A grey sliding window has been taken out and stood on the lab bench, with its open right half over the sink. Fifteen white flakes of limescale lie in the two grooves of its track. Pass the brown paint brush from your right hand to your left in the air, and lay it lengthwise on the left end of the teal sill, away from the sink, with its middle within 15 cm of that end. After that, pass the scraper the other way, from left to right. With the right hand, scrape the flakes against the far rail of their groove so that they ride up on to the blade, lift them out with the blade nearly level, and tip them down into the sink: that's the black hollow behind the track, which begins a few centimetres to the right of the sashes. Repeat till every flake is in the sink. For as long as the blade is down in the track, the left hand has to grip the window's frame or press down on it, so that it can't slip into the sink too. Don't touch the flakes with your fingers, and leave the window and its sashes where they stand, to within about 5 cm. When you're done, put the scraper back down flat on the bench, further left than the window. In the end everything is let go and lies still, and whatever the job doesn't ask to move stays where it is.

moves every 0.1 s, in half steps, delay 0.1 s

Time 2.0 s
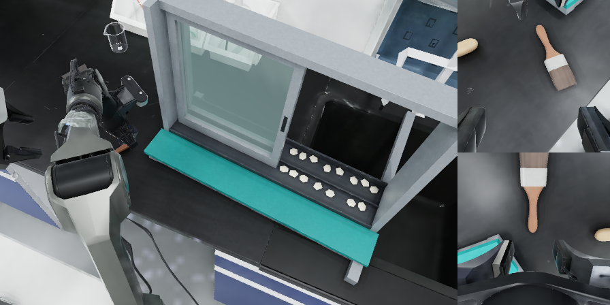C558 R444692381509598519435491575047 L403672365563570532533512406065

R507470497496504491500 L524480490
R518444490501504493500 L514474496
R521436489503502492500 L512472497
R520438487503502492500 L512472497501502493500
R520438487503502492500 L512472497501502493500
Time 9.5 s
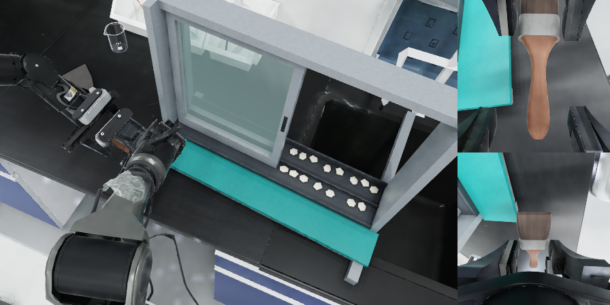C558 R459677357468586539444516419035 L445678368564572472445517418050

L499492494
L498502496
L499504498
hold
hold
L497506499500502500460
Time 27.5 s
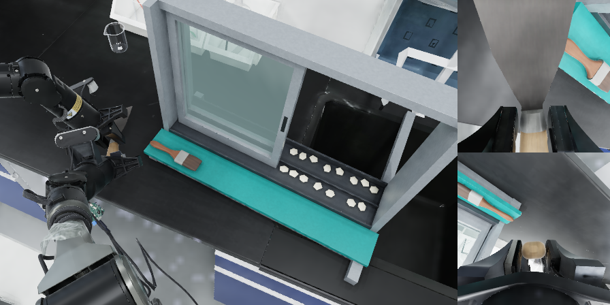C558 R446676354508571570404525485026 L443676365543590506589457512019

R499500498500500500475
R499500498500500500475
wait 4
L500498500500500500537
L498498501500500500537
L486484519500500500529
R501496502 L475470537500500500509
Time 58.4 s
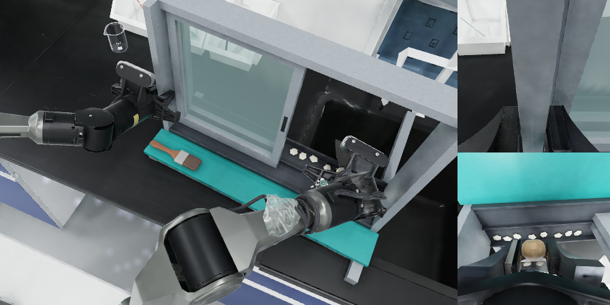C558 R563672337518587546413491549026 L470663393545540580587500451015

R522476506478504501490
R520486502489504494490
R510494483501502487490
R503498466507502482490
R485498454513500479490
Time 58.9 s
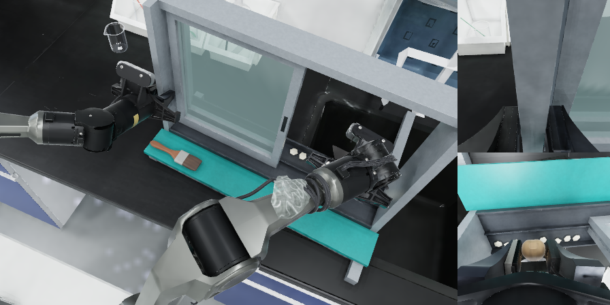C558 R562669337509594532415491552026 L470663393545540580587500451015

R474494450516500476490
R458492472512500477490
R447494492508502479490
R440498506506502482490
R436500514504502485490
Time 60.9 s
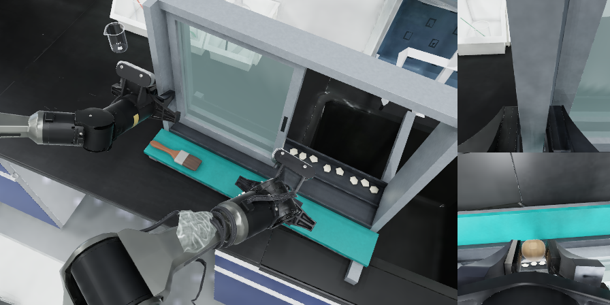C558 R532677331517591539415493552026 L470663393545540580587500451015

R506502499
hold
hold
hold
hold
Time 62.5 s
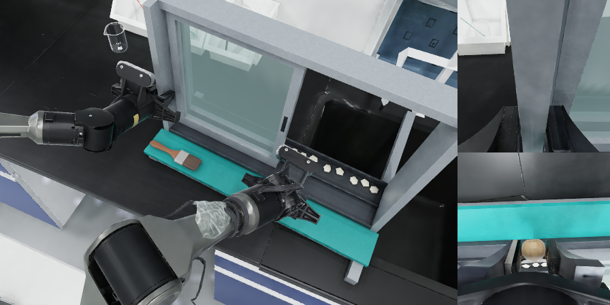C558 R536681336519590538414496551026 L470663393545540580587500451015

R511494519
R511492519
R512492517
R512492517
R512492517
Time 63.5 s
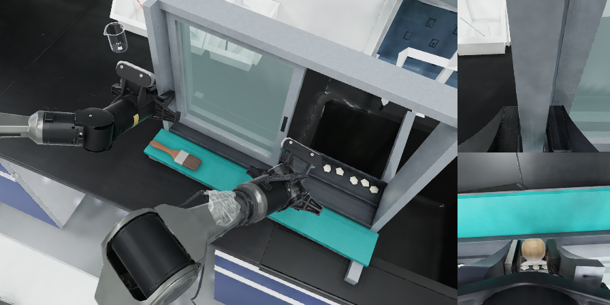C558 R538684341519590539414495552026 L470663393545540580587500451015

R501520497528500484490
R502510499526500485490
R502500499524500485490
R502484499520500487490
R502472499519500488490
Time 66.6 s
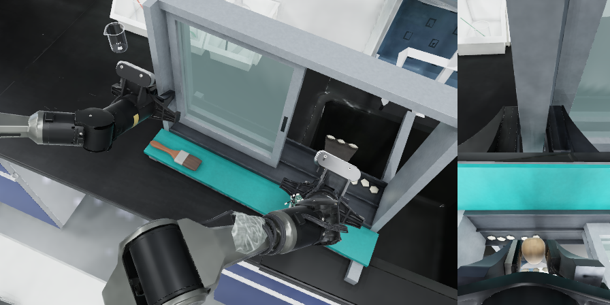C558 R555675335527580554412498547026 L470663393545540580587500451015

R551480522482500499490
R535470522474502500490
R521460519470504500490
R512460517468506501490
R508462514465506500490
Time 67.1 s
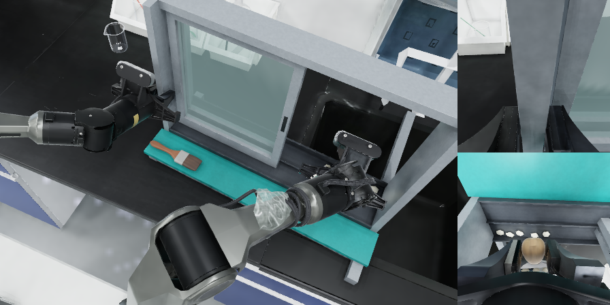C558 R563671338524587542411502546026 L470663393545540580587500451015

R502484510467504503490
R497502508469502504490
R500506504481502502490
R506500504492502497490
R501494487505504496490
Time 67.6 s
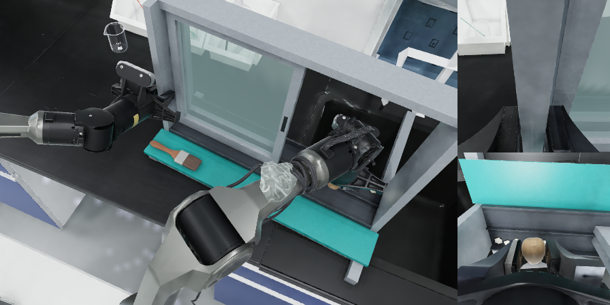C558 R562669340517596520411506546026 L470663393545540580587500451015

R493494468514506498490
R480496448520508500490
R475492437526508500490
R467494434519506498490
R458498433513504494490
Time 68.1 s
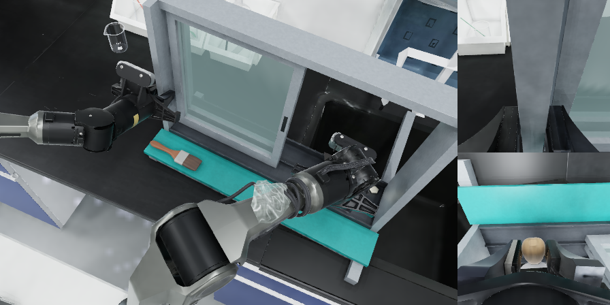C558 R556671330512596527414496551026 L470663393545540580587500451015

R468516451506502493490
R481532467503500492490
R499538487503500492490
R507538497504502494490
R512522502504502494490
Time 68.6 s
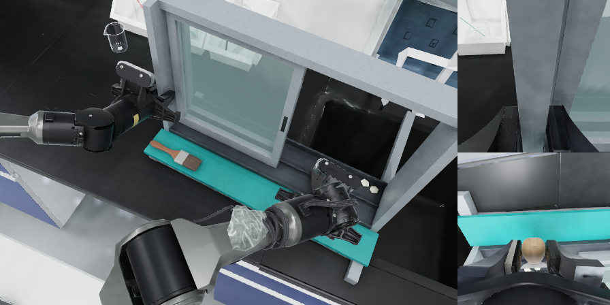C558 R548675321511595529414495551026 L470663393545540580587500451015

R512512502502502495490
R510508502
R510508502
R510506502
R510506502
R507508501
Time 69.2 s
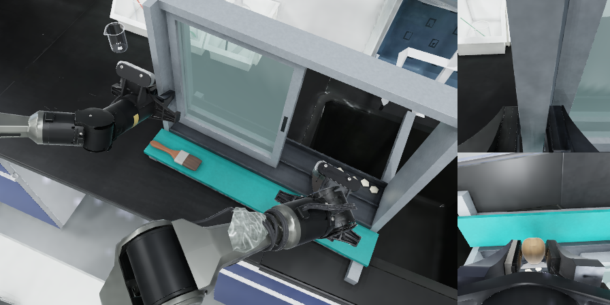C558 R549677322513595530414495551026 L470663393545540580587500451015

R504506500
R502504499
hold
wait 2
R504508505501500497490
R508516509
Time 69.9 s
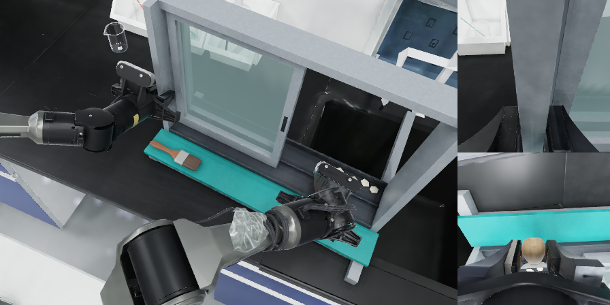C558 R550677322514594530414496552026 L470663393545540580587500451015

R510516513
R509512516
R508504518
R509500520
R509496522
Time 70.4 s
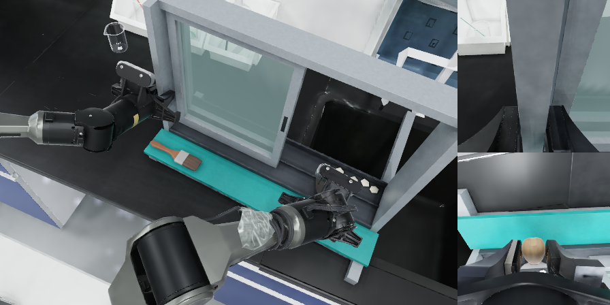C558 R552681323515594530415497552026 L470663393545540580587500451015

R509494522
R509494522
R509494522
R509494522
R509492522
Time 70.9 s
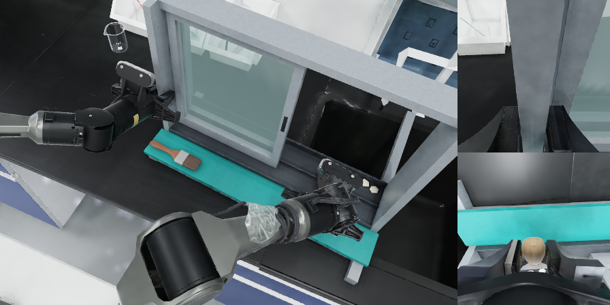C558 R553682326514594531414496552026 L470663393545540580587500451015

R509492520
R509492520
R510490518
R510490518
R504494515
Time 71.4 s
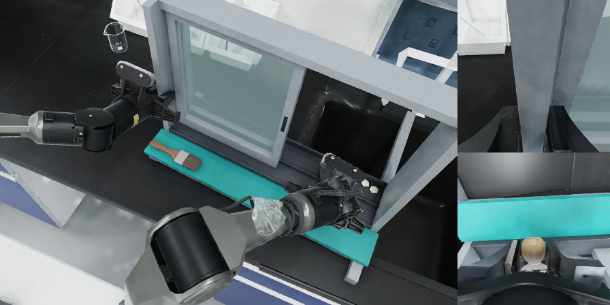C558 R555682330514594531415496552026 L470663393545540580587500451015

R502498514
R499508507507498495490
R498518501515498489490
R497526499522498486490
R496524502525498483490
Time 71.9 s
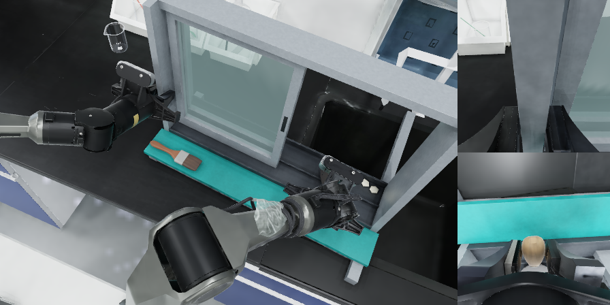C558 R555685330515593533415496552026 L470663393545540580587500451015

R498512501523498483490
R498502501522498486490
R497486503519498488490
R501474502517500488490
R502460499515500489490
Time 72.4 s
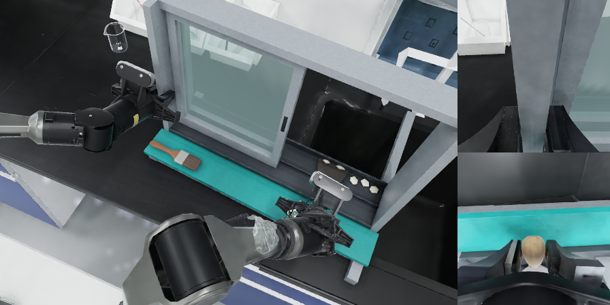C558 R554691330522586547414495550026 L470663393545540580587500451015

R502454499511500491490
R500462500508500494490
R497472503506500498490
R495482504
R495484504
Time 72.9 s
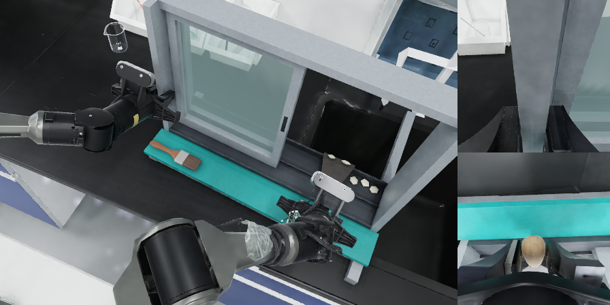C558 R555687329526582550414496550026 L470663393545540580587500451015

R495484504
R495484504
R495486504
R496490502
R498494501
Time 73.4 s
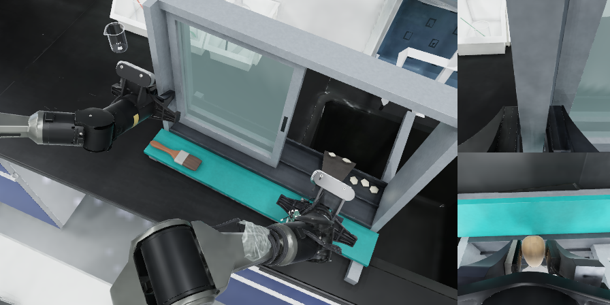C558 R555685330526582551414496550026 L470663393545540580587500451015

hold
hold
hold
R519476503498498496490
R537452506495496493490
R545448513489496496490
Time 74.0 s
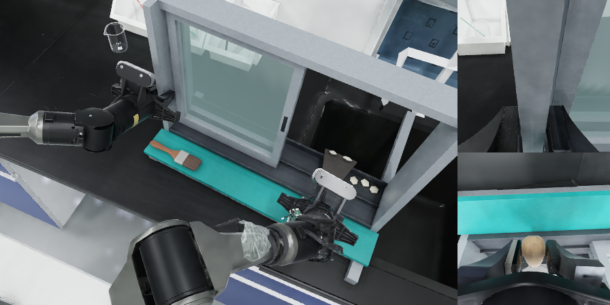C558 R556682330527581552414496550026 L470663393545540580587500451015

R539464516487500501490
R532484523485500504490
R528494529482498503490
R520492531476498499490
R512486528470498496490
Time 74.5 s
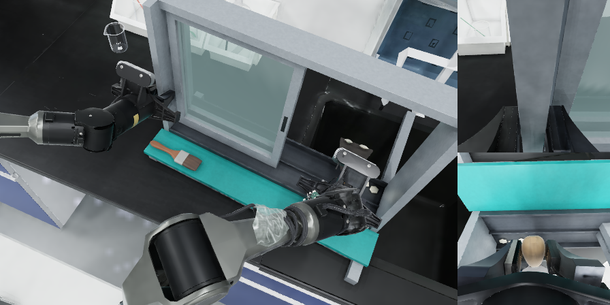C558 R563675334525585547413498550026 L470663393545540580587500451015

R508476523466500491490
R508470518464502487490
R506472515464502487490
R506474515464502487490
R503486512467500488490
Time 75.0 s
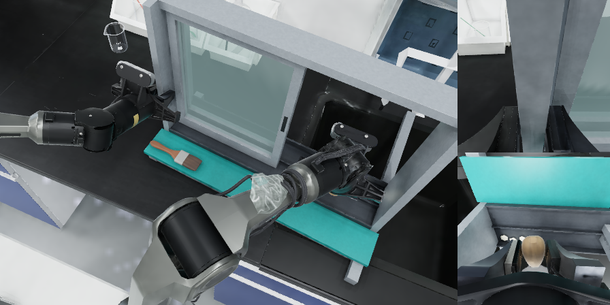C558 R563670338526592528414510549026 L470663393545540580587500451015

R499496509469500489490
R504500505479498492490
R510498502487498490490
R512500482499496494490
R510500463508498499490
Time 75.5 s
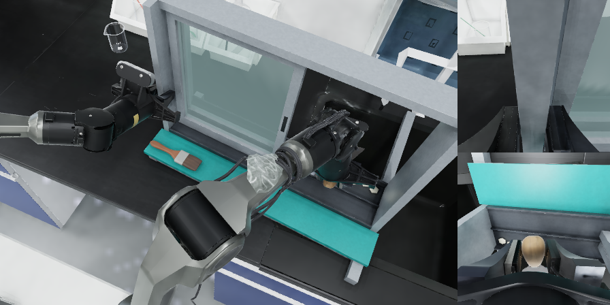C558 R560670340526596513414517548026 L470663393545540580587500451015

R510504441515498504490
R509500431522498506490
R513498425519498505490
R519500422517498504490
R523502423511498504490
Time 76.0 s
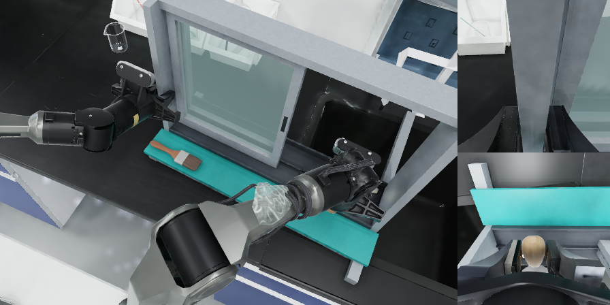C558 R560672329518596522414504551026 L470663393545540580587500451015

R528504423507498506490
R523516436501498506490
R516530452497498508490
R512538477495496504490
R508540492494496502490
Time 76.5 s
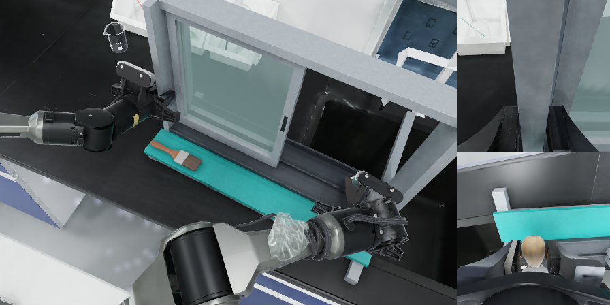C558 R565674314512596527415496553026 L470663393545540580587500451015

R504528500496496500490
R504520500
R504514500
R502512499
R502512499
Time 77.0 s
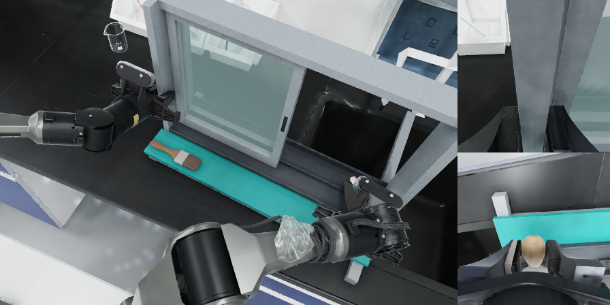C558 R565677313511596526415495553026 L470663393545540580587500451015

R502512499
R502510499
R502506499
R501504497
hold
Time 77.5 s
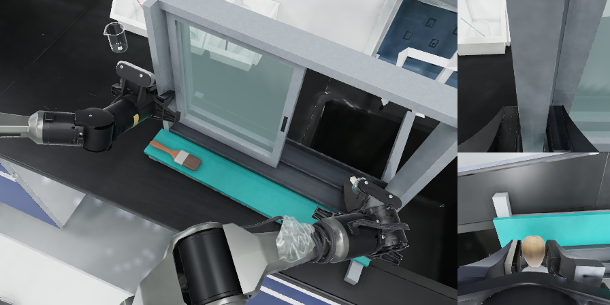C558 R565678313511596525415496552026 L470663393545540580587500451015

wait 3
R504506505
R510514509
R512514512
R513510514
R513500516
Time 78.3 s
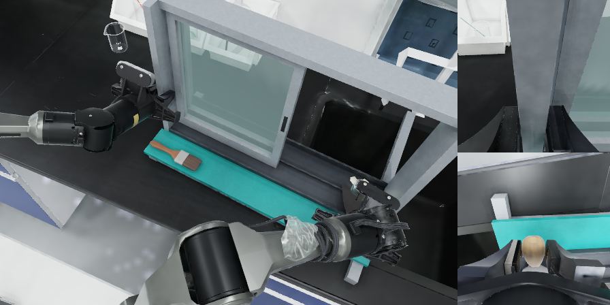C558 R566681314510596525414496551026 L470663393545540580587500451015

R516496517501502497490
R516494517
R514492518
R514492518
R513492520
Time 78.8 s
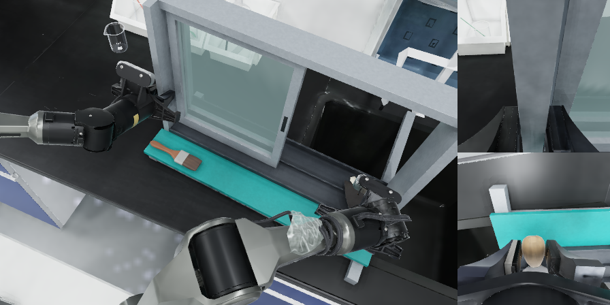C558 R568682317511596525414497551026 L470663393545540580587500451015

R512492519501502497490
R511492519
R511492519
R512492519
R507496517
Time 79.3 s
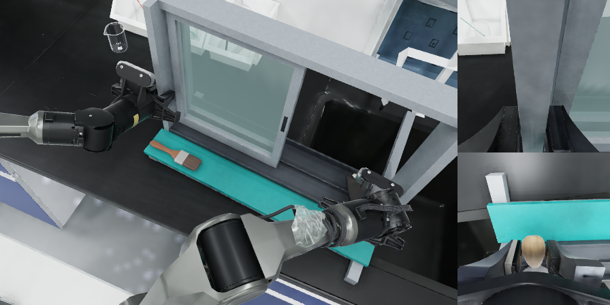C558 R570682320512596525414498551026 L470663393545540580587500451015

R502502514501502502490
R501510506508502499490
R499518503515500494490
R500526500521500489490
R502522499526500485490
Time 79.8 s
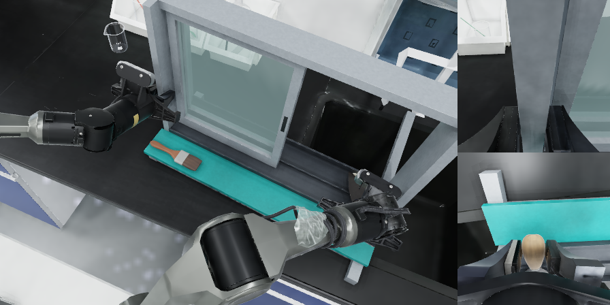C558 R571685322512596526415496552026 L470663393545540580587500451015

R501510502524500485490
R501502502522500486490
R501486502519500488490
R503474501519500488490
R504458500516502491490
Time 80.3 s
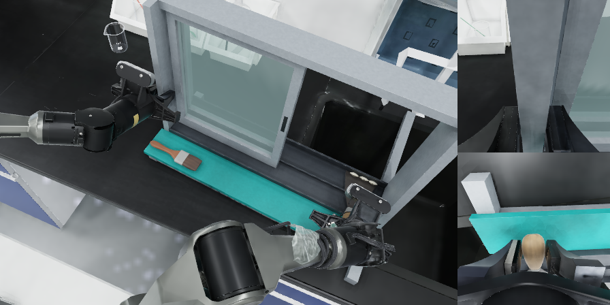C558 R569691321518590540413495550026 L470663393545540580587500451015

R506448498514504492490
R506456499510504493490
R503466501509504496490
R501478502506504499490
R500480500506504499490
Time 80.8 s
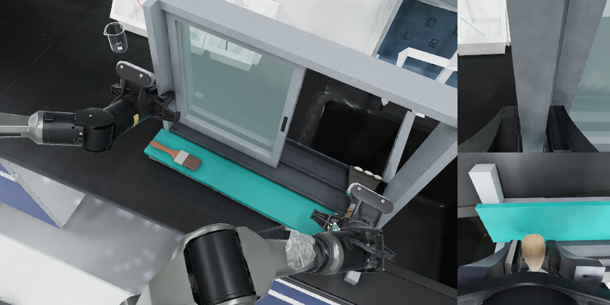C558 R570687321522587544413497549026 L470663393545540580587500451015

R500482500506504499490
R502482499506504499490
R503484501504502500490
R500490500
R501494502
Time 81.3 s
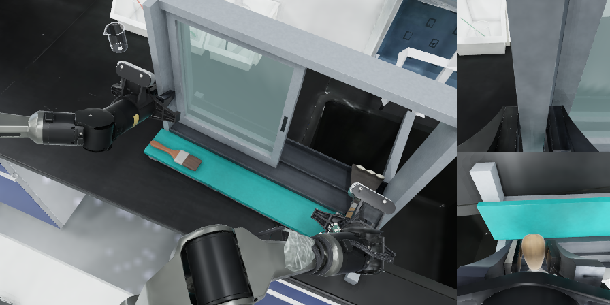C558 R570686321522587545414496550026 L470663393545540580587500451015

R503494501
R503494501
R503496501
hold
hold
